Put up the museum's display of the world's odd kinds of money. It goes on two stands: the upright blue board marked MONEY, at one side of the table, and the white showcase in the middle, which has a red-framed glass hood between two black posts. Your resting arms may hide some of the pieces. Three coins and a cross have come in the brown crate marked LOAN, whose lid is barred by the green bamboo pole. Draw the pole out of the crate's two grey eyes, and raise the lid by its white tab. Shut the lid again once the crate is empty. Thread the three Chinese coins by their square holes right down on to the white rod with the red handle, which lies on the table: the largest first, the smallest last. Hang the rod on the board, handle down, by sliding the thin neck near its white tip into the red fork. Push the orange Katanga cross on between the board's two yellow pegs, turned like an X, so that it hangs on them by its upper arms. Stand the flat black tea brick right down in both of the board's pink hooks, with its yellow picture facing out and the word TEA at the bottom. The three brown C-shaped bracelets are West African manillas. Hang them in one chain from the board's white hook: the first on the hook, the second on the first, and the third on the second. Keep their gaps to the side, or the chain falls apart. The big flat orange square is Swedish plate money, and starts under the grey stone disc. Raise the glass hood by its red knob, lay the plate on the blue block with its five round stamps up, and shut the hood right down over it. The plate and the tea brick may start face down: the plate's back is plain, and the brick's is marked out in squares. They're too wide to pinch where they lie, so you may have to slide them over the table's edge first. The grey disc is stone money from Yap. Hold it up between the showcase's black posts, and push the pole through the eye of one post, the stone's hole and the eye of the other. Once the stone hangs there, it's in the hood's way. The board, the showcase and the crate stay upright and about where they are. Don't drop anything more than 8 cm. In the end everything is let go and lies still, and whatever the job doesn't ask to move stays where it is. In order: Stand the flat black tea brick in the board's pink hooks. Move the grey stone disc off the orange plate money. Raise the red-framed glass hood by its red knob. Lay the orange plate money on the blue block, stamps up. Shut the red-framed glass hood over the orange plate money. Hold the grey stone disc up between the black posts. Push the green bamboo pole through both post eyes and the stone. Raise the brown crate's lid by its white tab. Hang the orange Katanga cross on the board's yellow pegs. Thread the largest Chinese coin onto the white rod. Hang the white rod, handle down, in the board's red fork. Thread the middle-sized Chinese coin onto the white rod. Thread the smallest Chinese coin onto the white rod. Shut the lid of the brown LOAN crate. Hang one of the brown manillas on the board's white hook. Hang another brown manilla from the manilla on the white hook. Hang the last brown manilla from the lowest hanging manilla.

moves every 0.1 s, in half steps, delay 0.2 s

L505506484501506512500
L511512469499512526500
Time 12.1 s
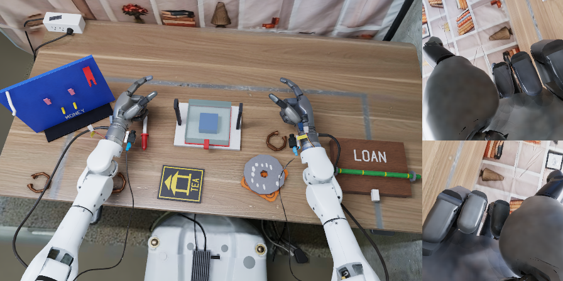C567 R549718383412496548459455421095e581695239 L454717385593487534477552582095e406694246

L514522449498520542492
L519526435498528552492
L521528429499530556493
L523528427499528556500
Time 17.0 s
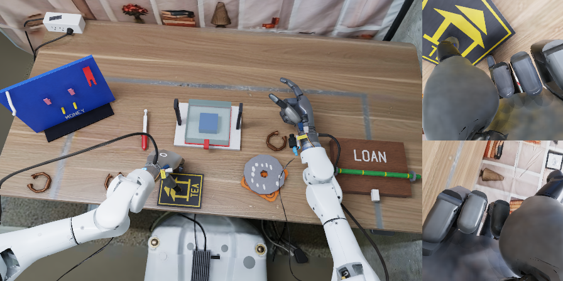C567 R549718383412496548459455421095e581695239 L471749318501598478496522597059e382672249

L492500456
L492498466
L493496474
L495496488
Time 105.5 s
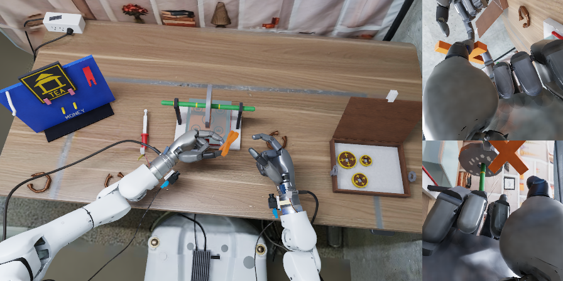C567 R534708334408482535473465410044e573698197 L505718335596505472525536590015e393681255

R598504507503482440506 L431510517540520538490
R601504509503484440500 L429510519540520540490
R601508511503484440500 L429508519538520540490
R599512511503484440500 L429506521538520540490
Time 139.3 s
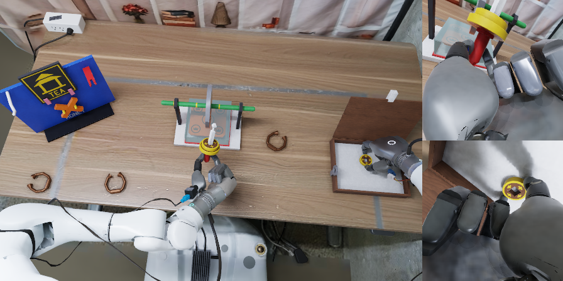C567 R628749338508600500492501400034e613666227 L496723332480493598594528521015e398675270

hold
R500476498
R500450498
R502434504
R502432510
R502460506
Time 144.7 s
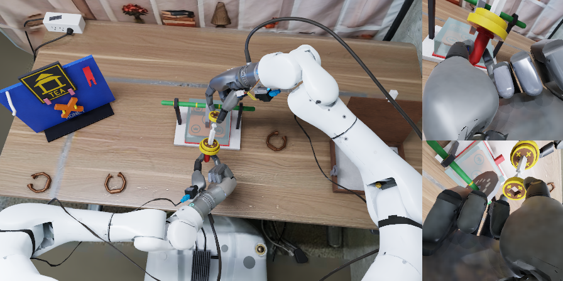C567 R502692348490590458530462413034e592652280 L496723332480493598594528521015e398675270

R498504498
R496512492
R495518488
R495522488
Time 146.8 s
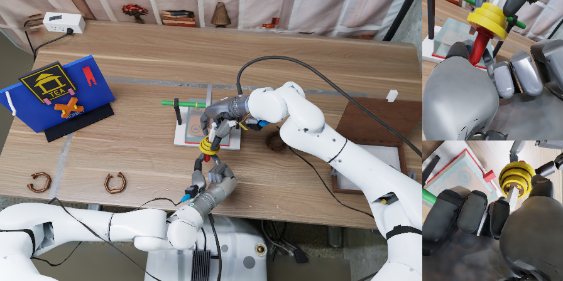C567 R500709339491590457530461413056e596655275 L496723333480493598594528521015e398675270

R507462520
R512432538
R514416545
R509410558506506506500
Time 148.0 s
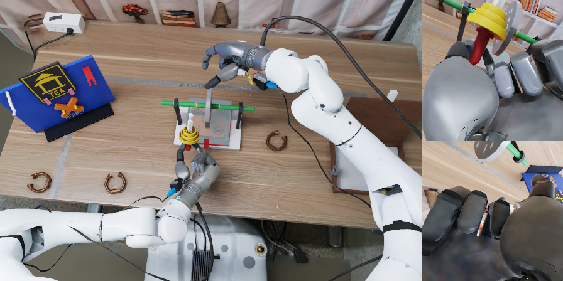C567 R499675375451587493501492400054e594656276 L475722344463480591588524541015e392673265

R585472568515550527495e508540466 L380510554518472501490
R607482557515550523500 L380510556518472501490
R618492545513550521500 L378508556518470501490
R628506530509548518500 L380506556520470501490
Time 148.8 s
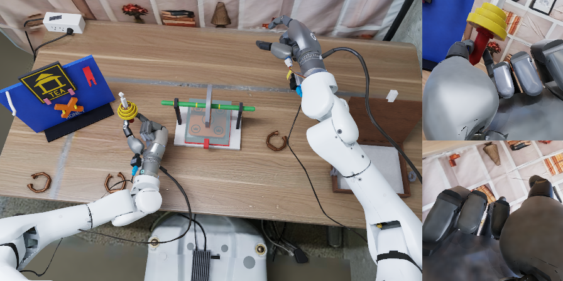C567 R542668395443565550437504423045e596672261 L429723367432459561564507577015e391675262

R627530484502542508500 L426502535512482501490e524522501
R625534474500540506500 L463504518506492500490e514518493
R625536466500538506500 L484508501
R622536456500536504500 L500506496
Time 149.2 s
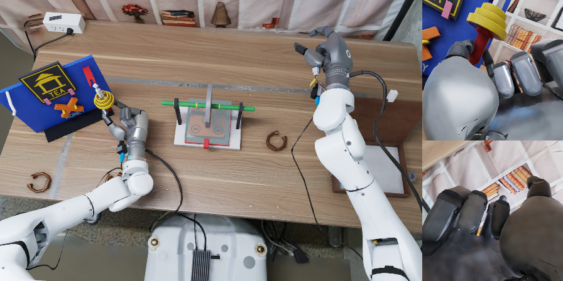C567 R569673393457562566416501445043e595679253 L413723374425453547554500584015e394677263

R620540450498536502500 L502502498
R615544443496536500500 L502502500
R613544439496536500500
R613544437496534500500
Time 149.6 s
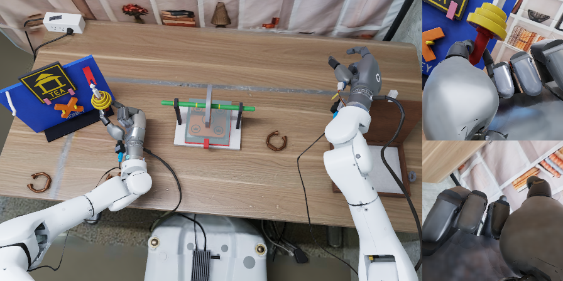C567 R593680384475562575405500468042e593685244 L413723374425454547554500584015e395678262

R613544437496534500500
R613544437496534500500
R613546439496534502500
R596540448498530500495
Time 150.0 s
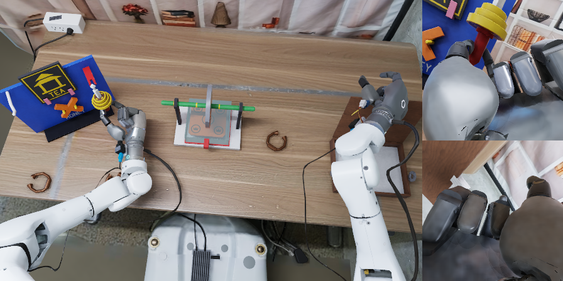C567 R615688371494563577400500492042e590690238 L413724374425454548554500584015e395678262

R576532458498524500495 Le504510492
R537520478498512502500e502500494 Le504508492
R514508491e508496498 L498504496
R504502498
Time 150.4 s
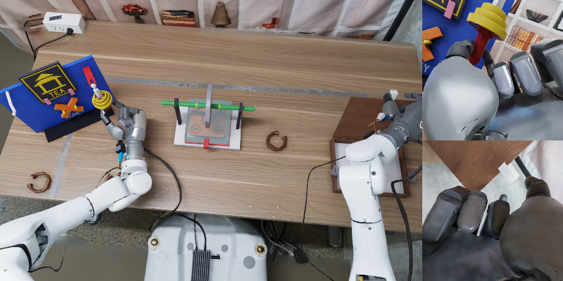C567 R630694363506564577400499508037e588692235 L414724374425454548554500584015e395679262

hold
hold
hold
hold
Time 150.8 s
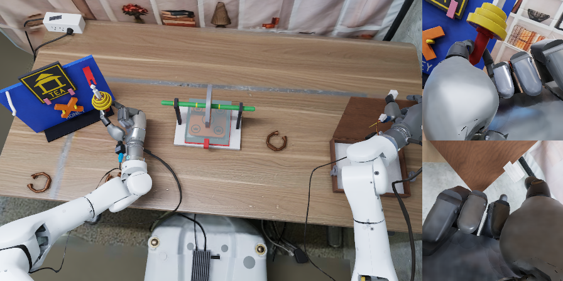C567 R630694363506564577400500508037e588692234 L413724374425454548554500584015e395679261

hold
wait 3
L493498512504502502490
L487498525506504504490
L481500527
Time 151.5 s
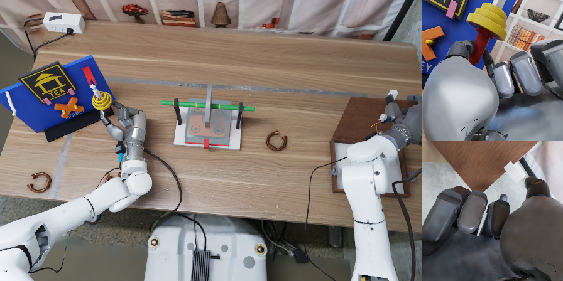C567 R630694363506564576400500508037e589692234 L414724375426453548555499584015e395679261

L485498525
L489496523
L487496523
L491496514
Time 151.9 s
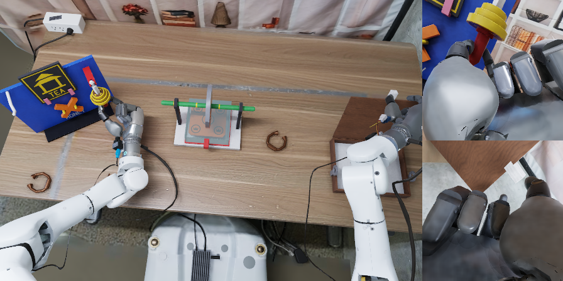C567 R630694363506564576400500508037e589692234 L411724379427451548556499583015e397680263

L494496506
L498502504
L496508502
L498506502
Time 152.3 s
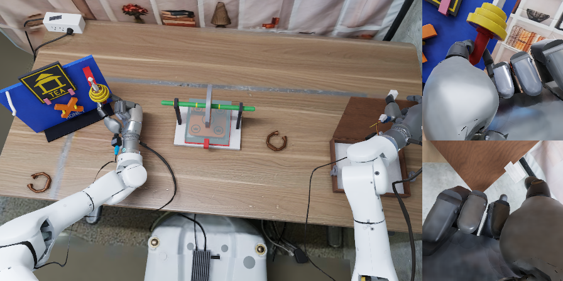C567 R630694363506564576400500508037e589692234 L410724381427451548555499583015e397680263

hold
hold
hold
R501512514 L498500500500500500528
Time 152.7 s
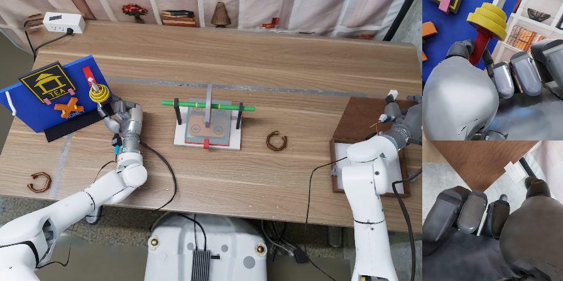C567 R630694363506564576400500508037e588692235 L410725381427451548555499583015e398680264

R501522526 L498500500500500500528
R497526530 L498500500500500500519
R495522528
R497518524 L512508491
R497516522 L525516483
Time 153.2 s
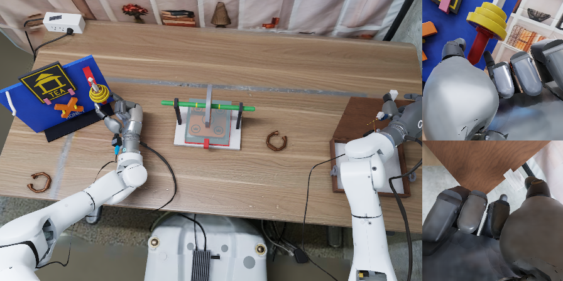C567 R631698368506564576400499509037e587692237 L410725381427451548555498583037e398680264

R497508514500498498475 L547532472
R496500508500498498475 L562550463496500496500
R500500500500500500494 L500500500500500500500
R500500500 L500500500500500500500
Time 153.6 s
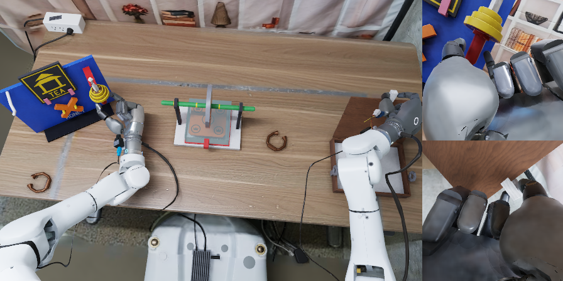C567 R631700371506564576400500508016e587692239 L411723379426450545554496584037e399680264

L504504496
L502502496
hold
hold
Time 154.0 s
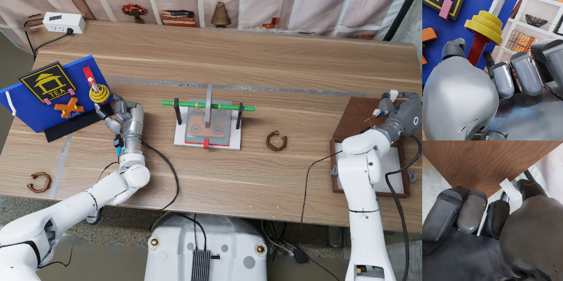C567 R631700371506564576400500508016e587692239 L411723380426449545554496584037e398680264

hold
L516506489490500496500
L529510481480500493500
L549504474473502489500
L559500469471502487500
L555494473477502489500
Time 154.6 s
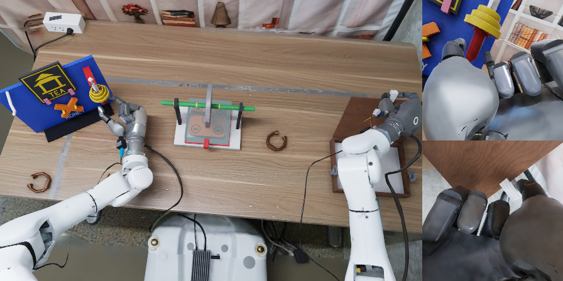C567 R631700371506564576400500508016e587692239 L415726376424459550553505585037e396679263

L541490482484502493500
L520492493492500496500
L506490502
L498494502
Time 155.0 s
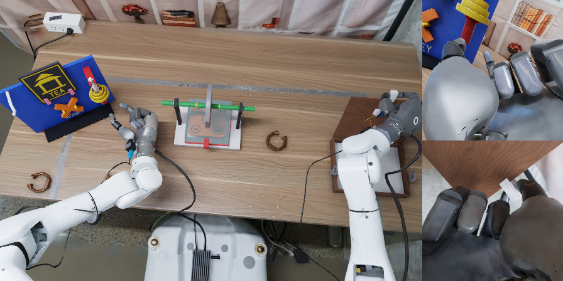C567 R631700371506564576400500508016e587692239 L424726371422470556554514583037e394677263

hold
hold
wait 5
R497492478498500500500 L502506502498492490500
R496484456 L506512504493482480500
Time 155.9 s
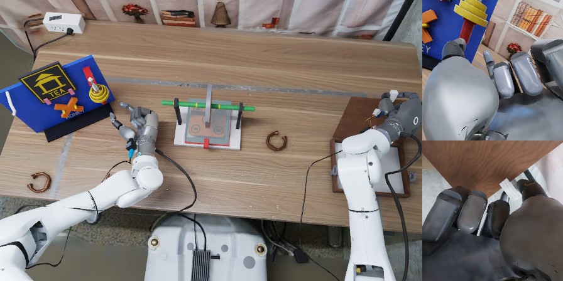C567 R631700371506564576400500508016e587692238 L424725372422470555554513583037e394677264

R493480426494498500500 L512516503488474464500
R492480406492498500500 L514518503486468455500
R491490398492498500500 L510512502488468451500
R491500396494500500500 L510512498490470448500
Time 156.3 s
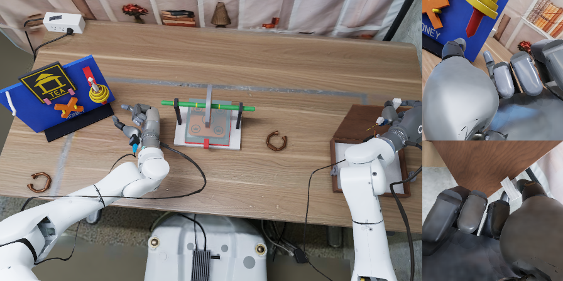C567 R630698358506568573400500508016e589693229 L425729371409494542541511591037e398678266

R491512396494500500500 L505512488492470446500
R491522398492500500500 L507514482491472444500
R492534402492500498500 L503512472493476444496
R492544404492500498500 L496512464497476444500e474514453
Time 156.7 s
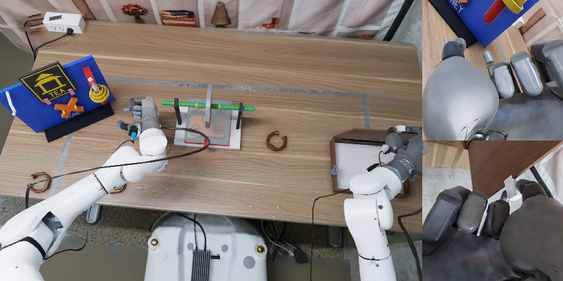C567 R628700337505572569400499508016e589693212 L427733369408533521524506597037e399680265

R494556410492500500500 L490514450499478444500e463514434
R494564416492500500500 L489518434499478442500
R494576422490500500500 L482518415499476444500
R495586426490500500500 L481518399502476446500
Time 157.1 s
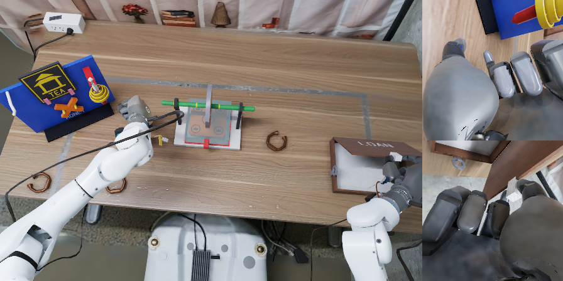C567 R627710321505575566400500508016e586691195 L427735360428569507510500599036e392680254

R497596438490500502500 L480522375504478450500
R497606444488500503500 L477526357502480456500
R498600460488500503500 L479530345500484466495
R497590472490500500500 L479532343501486472495
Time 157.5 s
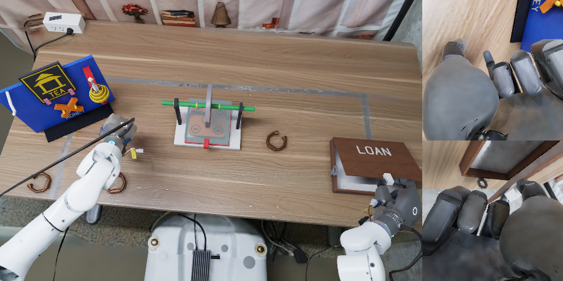C567 R626726310505578562400500508016e582689183 L425736340459591501494496600036e382676231

R497560486494500500500 L484532363497490480500
R498540492 L483530383495492488500
R498526496 L489520430496496494500
R498522496498500500500 L493514468e495484482
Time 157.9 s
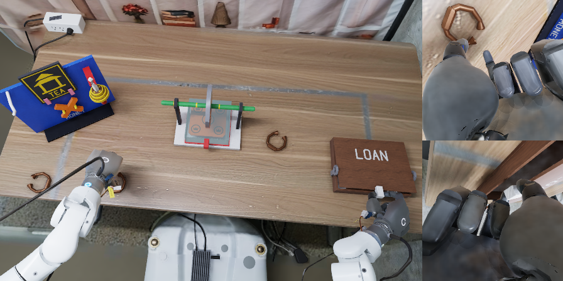C567 R626739306505581559400500508016e580689181 L423739316473596502486495599030e375667210

R498514498 L498504494e496492502
R498506498
hold
hold
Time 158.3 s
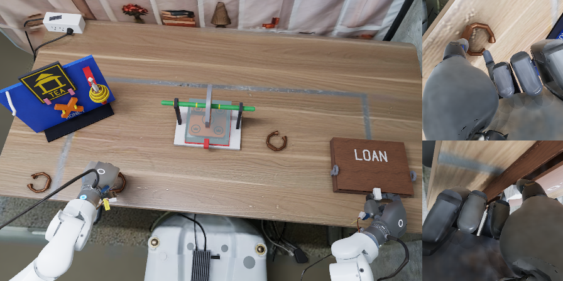C567 R626742306505581558400501508016e580689181 L422741313474597500486497599030e375665205

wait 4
R498502500498500502522 L500514498
R498502500498500502522 L500528498
R498500502500500500509 L498542498
L498546502
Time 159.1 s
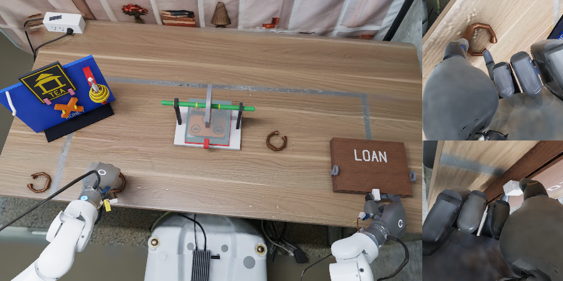C567 R626742306504582557400500508031e580689181 L422743312474597500486496599030e375665205

R500490496 L500536502
R499482488 L500524500
R501472478 L500516502502500500490
R501466472 L500514502500500500490
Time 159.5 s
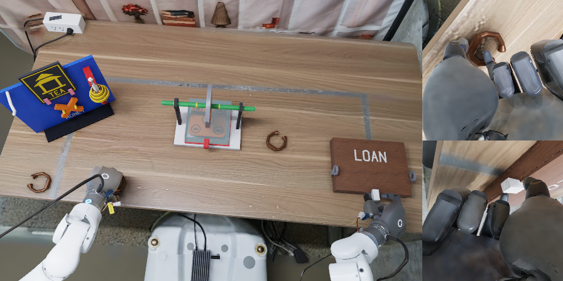C567 R625740305505581558400500507032e580688180 L422750312474597500486497599030e377668205

R501470474 L500512500500500500487
R501476480 L500508502500500500491
R501488488 L500506500500500500489
R502496494 L498504498498500500492
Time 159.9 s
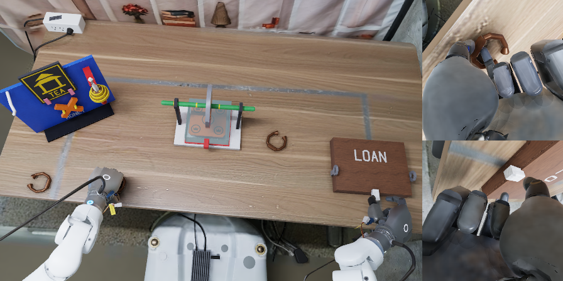C567 R625734301505581558400500507032e580686176 L422752313474597501486496599011e377669205

R502500496 L498504498498500500492
R502500496 L498504498498500500492
L498506498
L498504498
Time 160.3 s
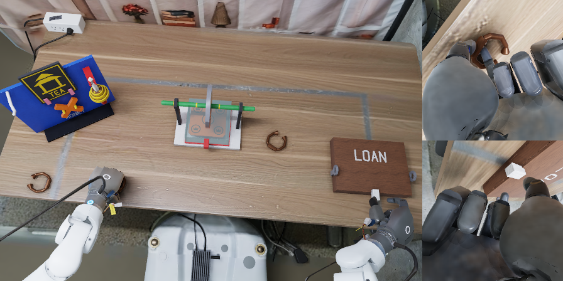C567 R625734300505582558400500508032e580685175 L422752313474597501486496599011e377669205

L498504496
L500504496
L500478496
L500452496
L500436504
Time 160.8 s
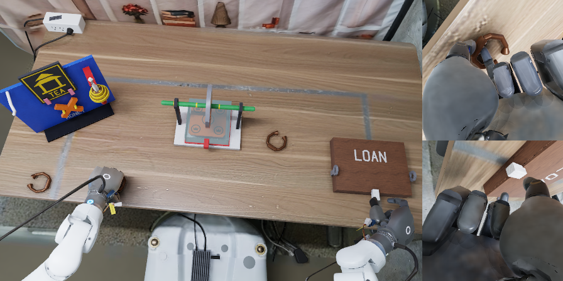C567 R625734300505582558400500508032e580685175 L422751311474597498486498599011e377668205

L500432510
L500458508
L502480508
L502492504
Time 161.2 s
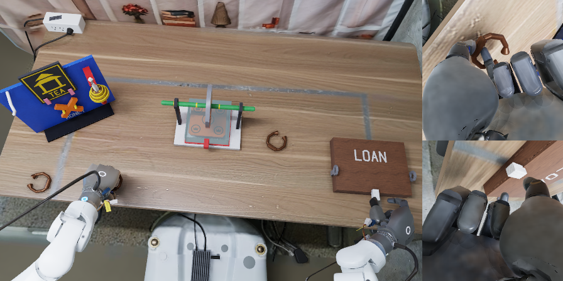C567 R625734300505582558400500508032e580685175 L422742312474597499486498599011e375665205

L502492506
L502490506
L502490506
L502492506
L502496504
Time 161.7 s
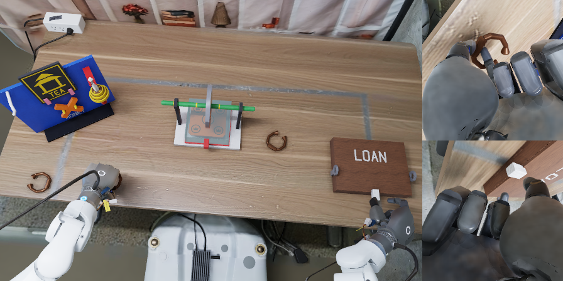C567 R625734300505582558400500508032e580685175 L422742312474597499486497599011e375664204

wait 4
R489498529500490496500 L484488507506506510492
R479494557502482492500 L471478513511512520492
R460490596501470488500 L453468518513520531492
R447492619501460486500 L439462523518526541492
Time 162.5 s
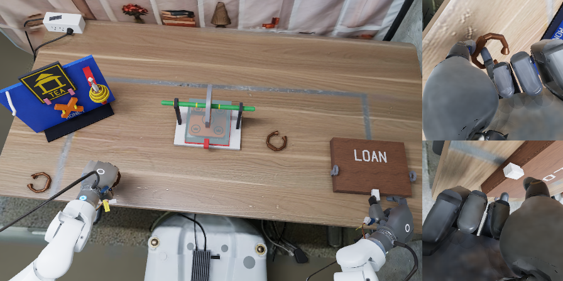C567 R624733305504581558400503502032e584685179 L419738314468594505490491599011e373661205

R440488627503456484500 L431460523520528545492
R438490623501454482500 L429464517516528545492
R431496621501452480500 L429466517516526545492
R429498619501450478500 L427464521518526545492e499472470
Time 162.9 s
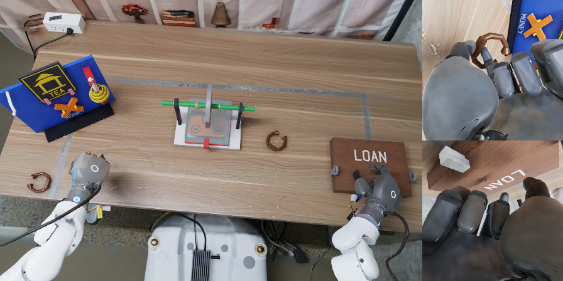C567 R612731329494581558405513473032e596683191 L408728321444578529516476596011e370652204

R421508608497446478500 L427466519518526543492e501478468
R418512600495442476500 L421464520518524543492
R422518586495442476500 L419464522518524543492
R425522576495444476500 L419464522518522543492
